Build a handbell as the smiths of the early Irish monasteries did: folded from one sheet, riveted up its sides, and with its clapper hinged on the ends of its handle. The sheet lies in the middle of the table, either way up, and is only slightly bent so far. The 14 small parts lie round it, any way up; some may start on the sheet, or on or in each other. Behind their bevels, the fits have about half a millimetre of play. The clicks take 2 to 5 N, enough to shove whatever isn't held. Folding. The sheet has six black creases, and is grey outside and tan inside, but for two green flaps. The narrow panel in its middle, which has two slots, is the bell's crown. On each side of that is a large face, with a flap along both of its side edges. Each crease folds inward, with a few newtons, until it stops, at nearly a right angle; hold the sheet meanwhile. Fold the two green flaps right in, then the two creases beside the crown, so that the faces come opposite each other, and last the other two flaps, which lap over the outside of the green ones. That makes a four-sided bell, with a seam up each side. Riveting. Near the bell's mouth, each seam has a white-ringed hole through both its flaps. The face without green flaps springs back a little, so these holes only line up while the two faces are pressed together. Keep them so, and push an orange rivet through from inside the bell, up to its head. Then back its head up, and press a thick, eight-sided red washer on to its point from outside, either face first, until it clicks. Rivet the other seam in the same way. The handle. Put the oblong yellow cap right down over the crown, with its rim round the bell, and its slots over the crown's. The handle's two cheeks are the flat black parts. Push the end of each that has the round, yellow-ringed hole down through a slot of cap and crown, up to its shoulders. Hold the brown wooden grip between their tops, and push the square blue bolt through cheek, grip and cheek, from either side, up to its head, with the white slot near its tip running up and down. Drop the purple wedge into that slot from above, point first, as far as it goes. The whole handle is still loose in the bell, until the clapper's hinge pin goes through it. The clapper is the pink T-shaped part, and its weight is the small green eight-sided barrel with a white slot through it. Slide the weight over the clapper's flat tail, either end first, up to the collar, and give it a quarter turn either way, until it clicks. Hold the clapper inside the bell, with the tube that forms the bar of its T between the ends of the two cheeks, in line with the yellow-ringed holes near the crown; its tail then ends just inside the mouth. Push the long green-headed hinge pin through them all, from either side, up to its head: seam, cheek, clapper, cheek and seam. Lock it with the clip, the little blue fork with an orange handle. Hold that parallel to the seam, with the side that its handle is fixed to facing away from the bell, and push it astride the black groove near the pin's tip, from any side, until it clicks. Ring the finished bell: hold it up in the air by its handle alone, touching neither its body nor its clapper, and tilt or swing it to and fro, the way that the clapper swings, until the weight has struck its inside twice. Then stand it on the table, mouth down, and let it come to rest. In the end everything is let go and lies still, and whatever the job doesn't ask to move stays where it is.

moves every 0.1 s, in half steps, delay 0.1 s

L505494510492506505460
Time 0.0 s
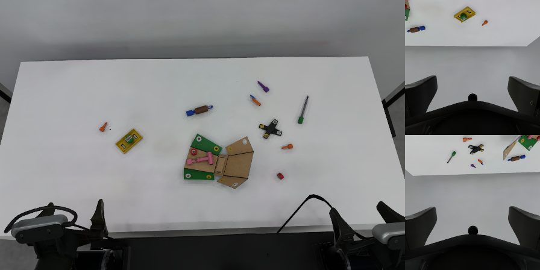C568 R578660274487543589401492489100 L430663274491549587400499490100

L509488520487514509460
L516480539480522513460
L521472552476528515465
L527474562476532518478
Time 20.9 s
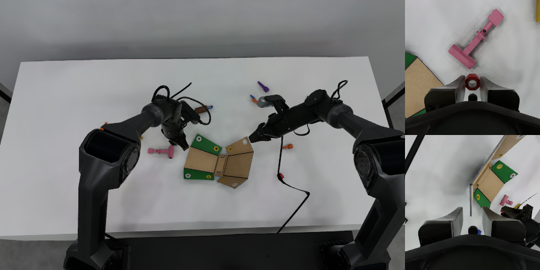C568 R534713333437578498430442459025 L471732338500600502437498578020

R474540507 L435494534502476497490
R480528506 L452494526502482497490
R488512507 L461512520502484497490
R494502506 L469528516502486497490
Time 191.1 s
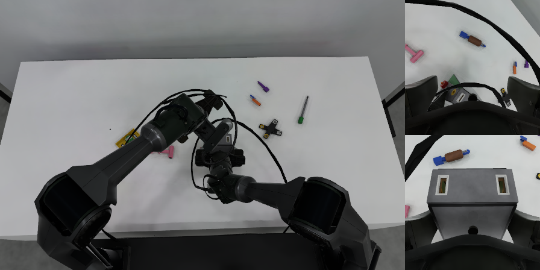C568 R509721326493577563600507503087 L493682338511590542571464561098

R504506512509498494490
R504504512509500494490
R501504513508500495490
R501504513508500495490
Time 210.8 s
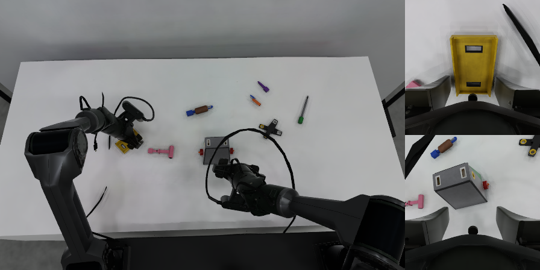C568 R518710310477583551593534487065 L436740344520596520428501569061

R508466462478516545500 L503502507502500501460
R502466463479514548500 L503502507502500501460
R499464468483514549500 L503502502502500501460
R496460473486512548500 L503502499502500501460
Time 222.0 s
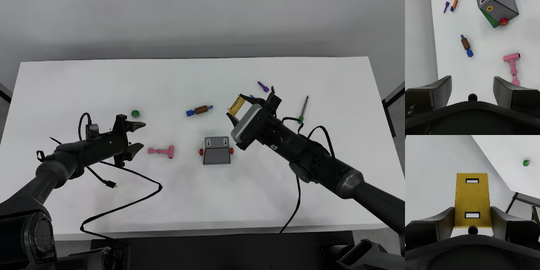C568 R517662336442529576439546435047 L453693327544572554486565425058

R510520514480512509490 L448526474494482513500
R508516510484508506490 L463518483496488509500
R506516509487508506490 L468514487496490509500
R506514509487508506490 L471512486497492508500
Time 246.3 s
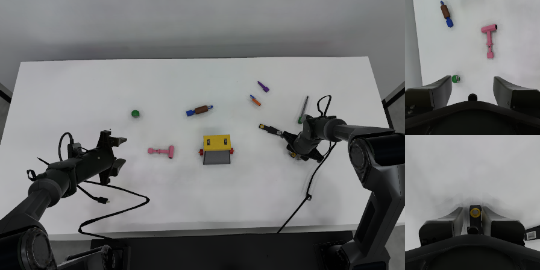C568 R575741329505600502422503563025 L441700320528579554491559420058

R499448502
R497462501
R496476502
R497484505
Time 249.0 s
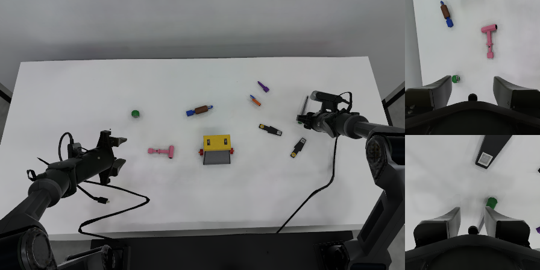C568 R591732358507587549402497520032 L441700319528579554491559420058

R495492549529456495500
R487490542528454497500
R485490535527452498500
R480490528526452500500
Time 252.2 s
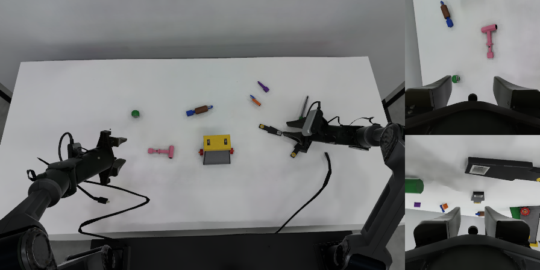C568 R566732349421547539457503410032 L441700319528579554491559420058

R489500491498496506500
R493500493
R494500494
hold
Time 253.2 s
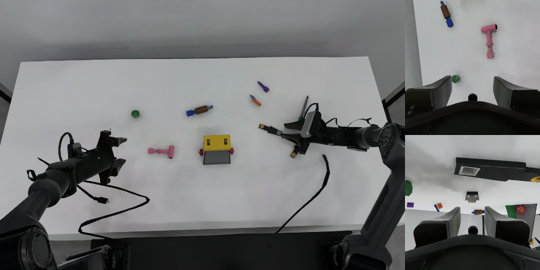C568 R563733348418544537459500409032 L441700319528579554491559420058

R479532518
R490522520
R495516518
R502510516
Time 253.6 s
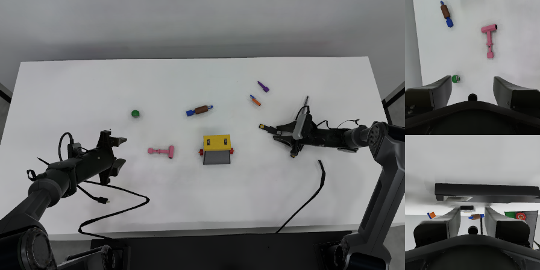C568 R558738348417544535460500408032 L441700319528579554491559420058

R504508512
R505508510
R506508509
R506508509498502496467
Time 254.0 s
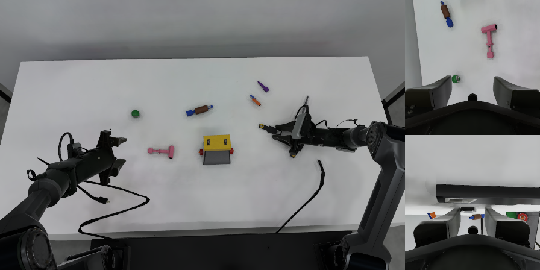C568 R558738349417543536460500408032 L441700319528579554491559420058

R506508509498502496467
R506508506498502496482
R506508502
R504508500
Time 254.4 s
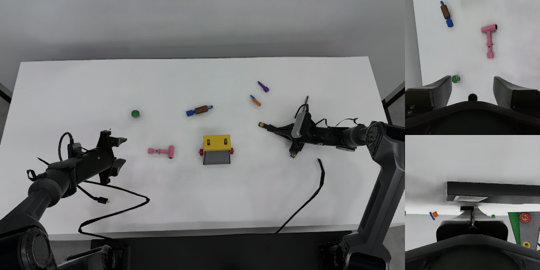C568 R558738350418543536460501408000 L441700319528579554491559420058

R504508500
R504506500
R504506500
R503506499
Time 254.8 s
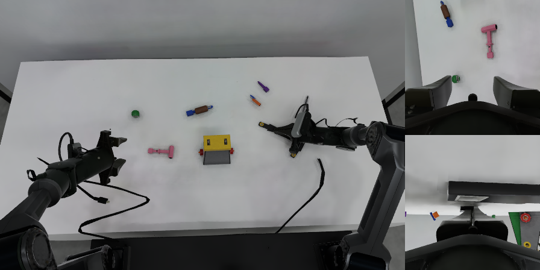C568 R558738350418543536460500408000 L441700319528579554491559420058

R503504499
R501480498
R501458498
R502438511499508497500
R500420522500514500500
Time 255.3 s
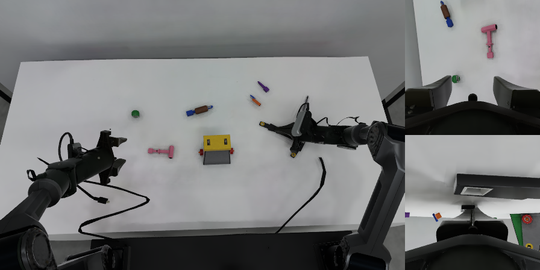C568 R560737351420547537458501409000 L441700319528579554491559420058

R502422549499526502500
R503432569499536502500
R500452555500528504500
R503454559500532504500
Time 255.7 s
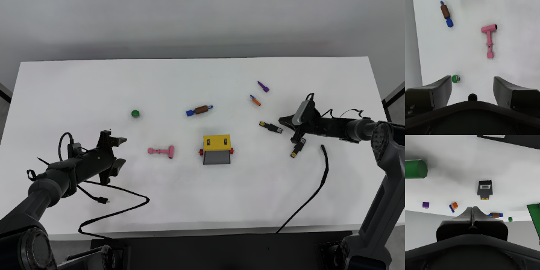C568 R562730358428552546446501416000 L441700319528579554491559420058

R506450568500538504500
R510444578498546506500
R511438579500548507500
R513438572501548510500
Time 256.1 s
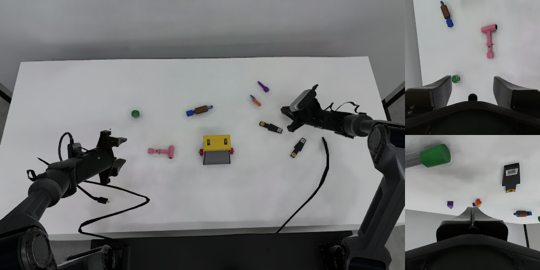C568 R565728368442556559429499430000 L441700319528579554491559420058

R513438568500548512500
R512438560497548515500
R509436556498548518500
R508436550500546519500
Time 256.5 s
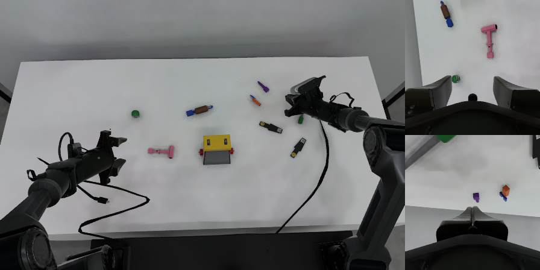C568 R569723378462560571410494456000 L441700319528579554491559420058

R507436545499546521500
R504438538499544521500
R502440534498544522500
R499440528498544525500
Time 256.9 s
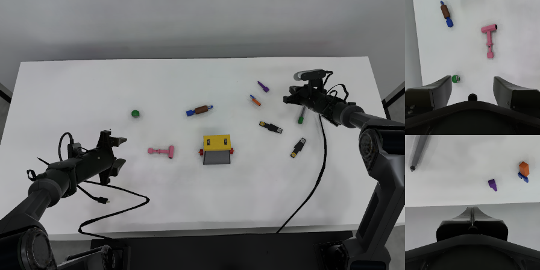C568 R572719383476562575403488479000 L441700319528579554491559420058

R497442524497544527500
R491444518497542527500
R489444514496542528500
R485446509496540528500
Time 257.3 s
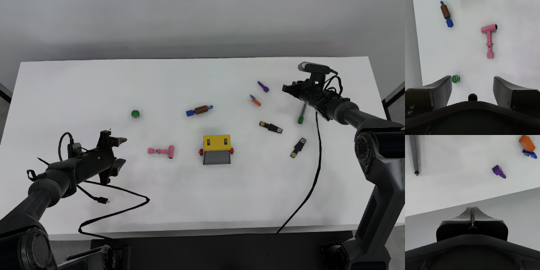C568 R574716385490566575403478507000 L441700319528579554491559420058

R482448505497540531500
R477450499496538533500
R473454497494538532500
R467454493493536533500
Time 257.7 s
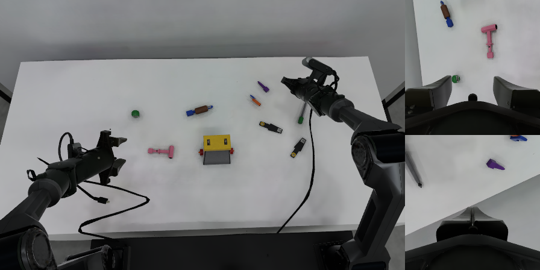C568 R573713383500572569413466535000 L441700319528579554491559420058

R463456491493536533500
R458456485492534535500
R454458482490534534500
R449458479488532533500
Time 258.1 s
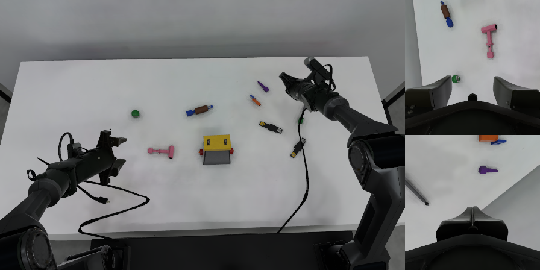C568 R568712378502580560428459557000 L441700319528579554491559420058

R444460476487532535500
R440460471486532536500
R435460468486530536500
R431458463485528535500
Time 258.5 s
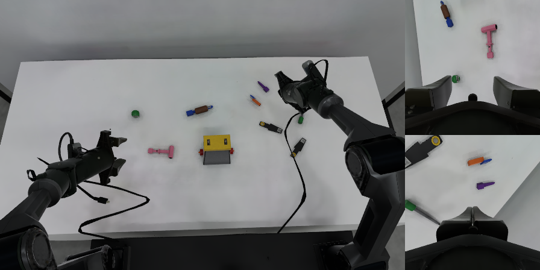C568 R560710371500588548448459575000 L441700319528579554491559420058

R428458461483528537500
R424458459482526536500
R423456457482524536500
R442460475490516527500
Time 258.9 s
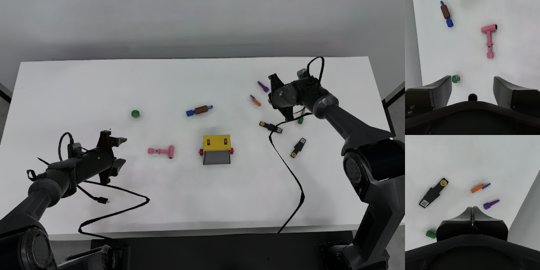C568 R551708363492593536465464586000 L441700319528579554491559420058

R441458474491514525500
R437458469487516527500
R444458473489514524500
R438456467488514526500
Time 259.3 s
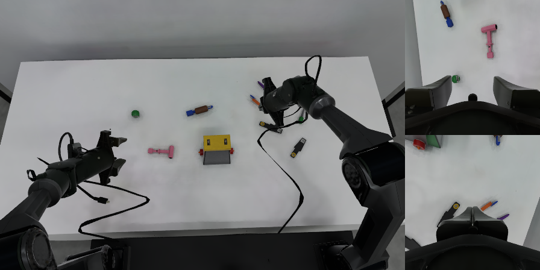C568 R541706354483596524478473594000 L441700319528579554491559420058

R434454462485514526500
R438456467487512525500
R436452463485512526500
R434450458484510525500
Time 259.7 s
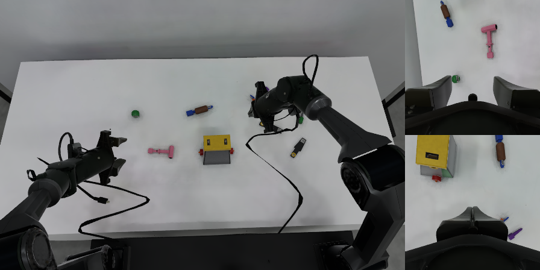C568 R534703348475596515485481597000 L441700319528579554491559420058

R438452460485510524500
R438454460485508524500
R444456464488508523500
R450458470489508521500
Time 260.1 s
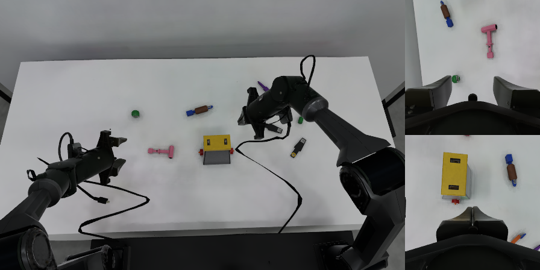C568 R524699338465594501490495599000 L441700319528579554491559420058

R456462476493508519500
R466468486496506514500
R474480493500504512500
R479490496501504510500
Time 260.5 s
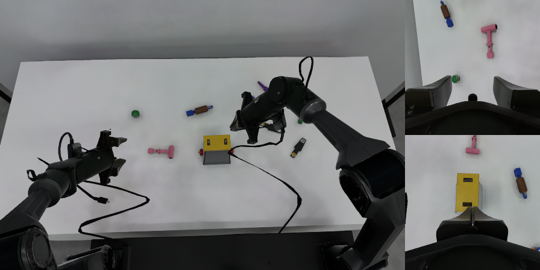C568 R519696333459591495492502600000 L441700319528579554491559420058

R481496500502504508500
R484500499502504508500
R484504499503504507500
R486508500503504507500
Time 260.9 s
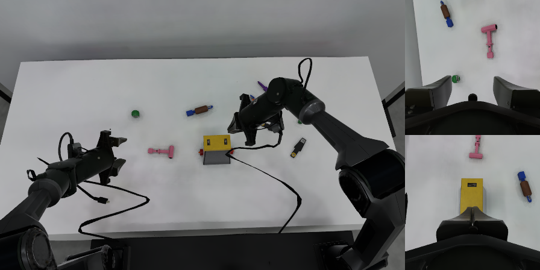C568 R518697331457590493493504600000 L441700319528579554491559420058

R484508502503504507500
R487504506506504506500
R488498511507504504500
R491496513508504505500
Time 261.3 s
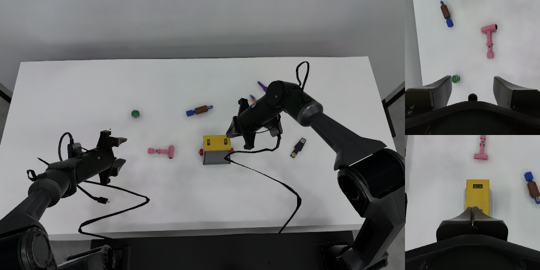C568 R517698329456589490493507599000 L441700319528579554491559420058

R493494515508504505500
R493494515509504504500
R493494515508504503500
R494494513508504503500
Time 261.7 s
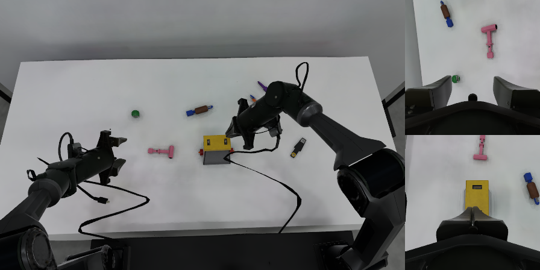C568 R516699330456589492493506600000 L441700319528579554491559420058

R496492507
R497494505
R497494501
R500494500
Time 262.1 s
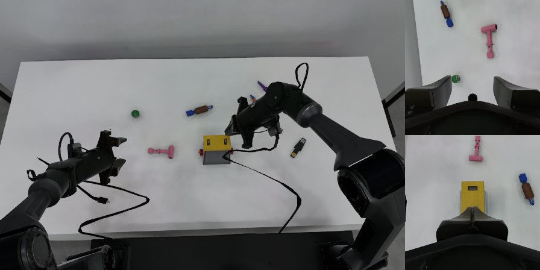C568 R516699331455589494494504600000 L441700319528579554491559420058

R500496500
hold
hold
hold
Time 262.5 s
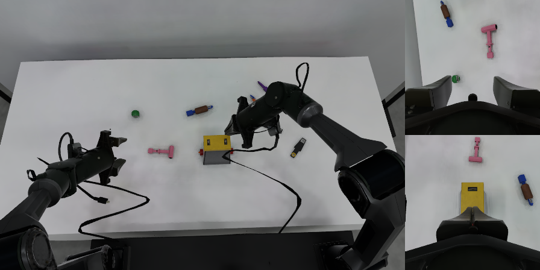C568 R516698331455589495494503600000 L441700319528579554491559420058

R520512520506500494533
R539524539515498488533
R555534555524496482522
R569542566528496478500
R569544563527496477500
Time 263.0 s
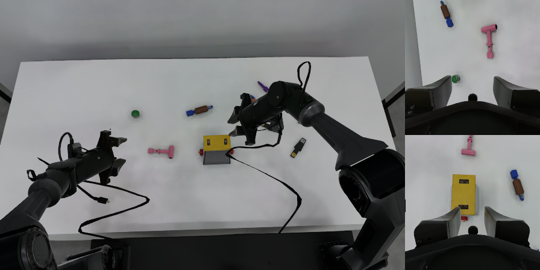C568 R520700336459591502493495600032 L441700319528579554491559420058

R570542561525494476500
R573540561525492476500
R569536556524492477500
R571534555525490476500
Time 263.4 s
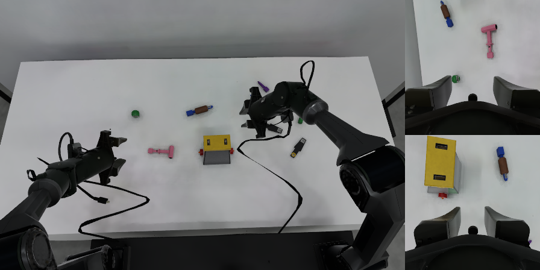C568 R530705346469594515488481597032 L441700319528579554491559420058

R573534556526488474500
R565530551522488476500
R568528553522486476500
R573526556526484474500
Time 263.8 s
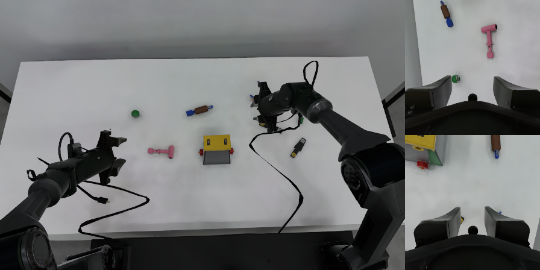C568 R539708354479594526480469593032 L441700319528579554491559420058

R563524546521488478500
R567522548522484476500
R569522552525482473500
R557518541520484477500
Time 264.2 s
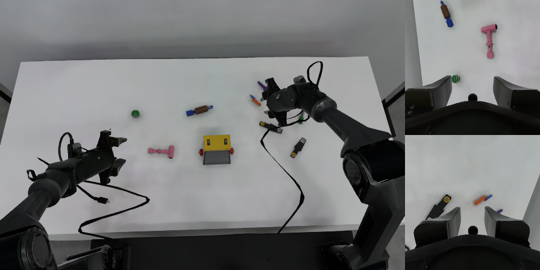C568 R549711362487592537469461586032 L441700319528579554491559420058

R558516542521482475500
R563516546523478472500
R569516552525474469500
R572516554526472467500
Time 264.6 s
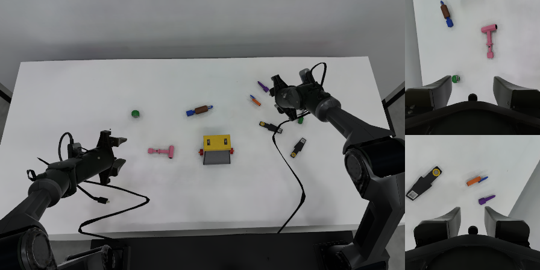C568 R557712369494588547455455577032 L441700319528579554491559420058

R567514550526470467500
R562512547526468467500
R557510541525466469500
R553510539523466467500
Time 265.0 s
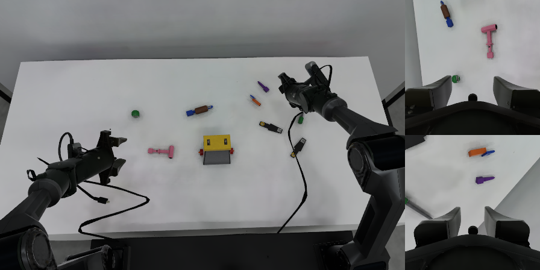C568 R567713377499581559436454562032 L441700319528579554491559420058

R547510535522464469500
R542510531522462469500
R535512527521460471500
R531512525521460471500
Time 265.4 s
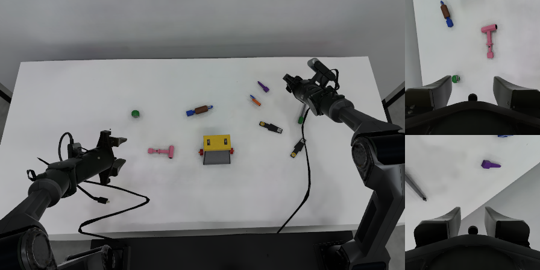C568 R575714383498571570417460539032 L441700319528579554491559420058

R526514519518460471500
R521514516517460473500
R517516511516458475500
R513516506516456475500
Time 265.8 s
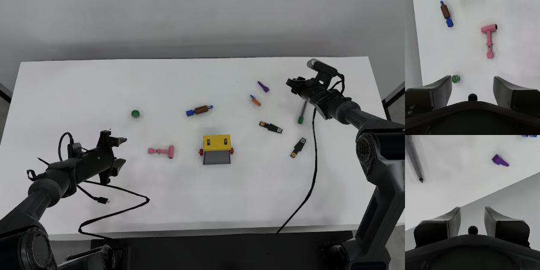C568 R577715386493565575407468519032 L441700319528579554491559420058

R508520498515456476500
R504522493516456479500
R500524488515454481500
R498524484515454481500
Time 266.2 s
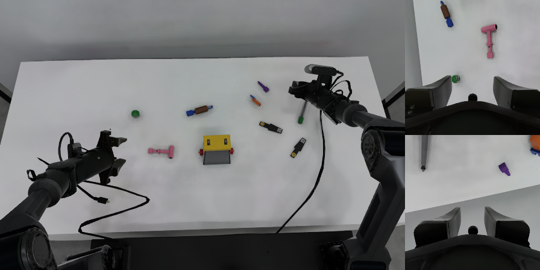C568 R578717385482560578403478494032 L441700319528579554491559420058

R495526478514452483500
R491526473512452484500
R488526466513452487500
R487528458512452489500
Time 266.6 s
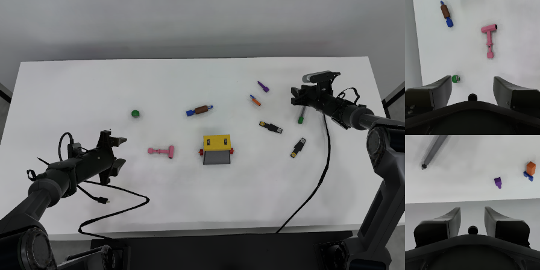C568 R576720382467556576406488467032 L441700319528579554491559420058

R485528453511450490500
R484530447510450492500
R481528440509450497500
R481528433508450498500
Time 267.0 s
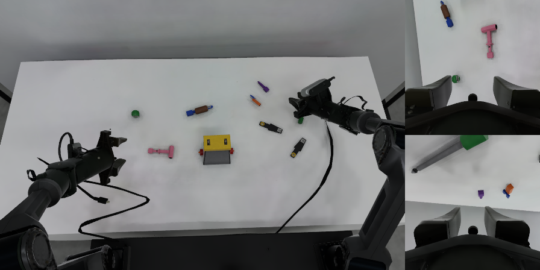C568 R573723375450553568418496443032 L441700319528579554491559420058

R480528428509450501500
R480526423509450501500
R486520444506466502500
R489516447504470505500
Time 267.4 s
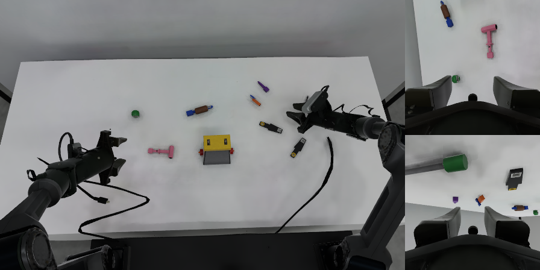C568 R570726364433550556436500423032 L441700319528579554491559420058

R489516450504472505500
R490516449503474507500
R491514454501478506500
R489516465500482504500
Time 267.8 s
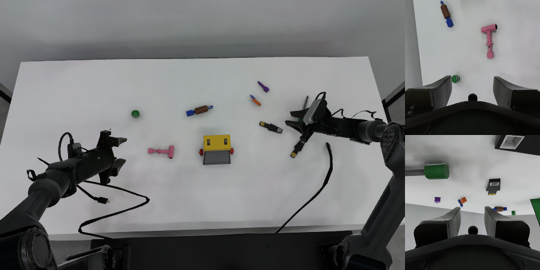C568 R568727357425547547447501415032 L441700319528579554491559420058

R490516472501486503500
R491518477499488502500
R491518480499490502500
R489518481499490502500
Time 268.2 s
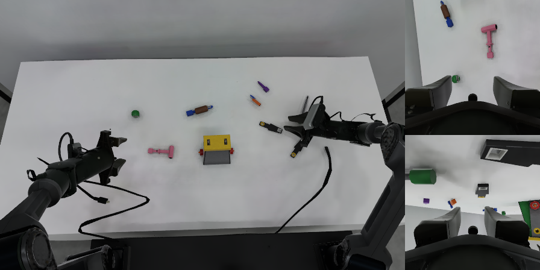C568 R566729353421546541454501411032 L441700319528579554491559420058

R489516481501488503500
R489514484501490503500
R491510487501492503500
R495506492
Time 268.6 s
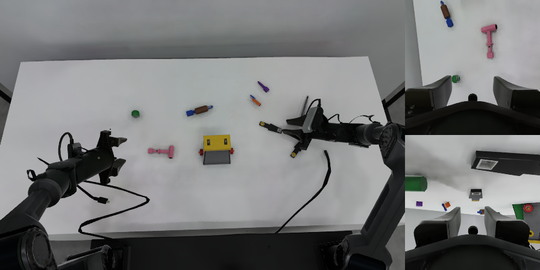C568 R565731351420546539456501410032 L441700319528579554491559420058

R497504493
R497504493
R496504495
R496504495
R498504496
